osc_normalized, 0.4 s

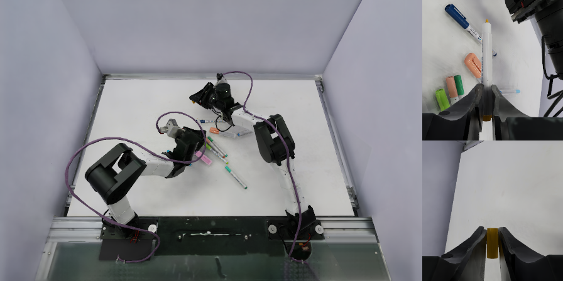R 551 82 97, 69 67 -27, 18 -53 -83, 11. L 367 47 90, 92 -16 -35, 24 -49 84, 11. Camera -164 13 954, 50 -1 -87, 0 -100 1

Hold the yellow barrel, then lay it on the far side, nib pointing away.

[0.026, 0.114, 0.010, -0.353, -0.266, 0.126, 1.00, 0.123, 0.270, 0.018, 0.424, 0.053, -0.131, 1.00]
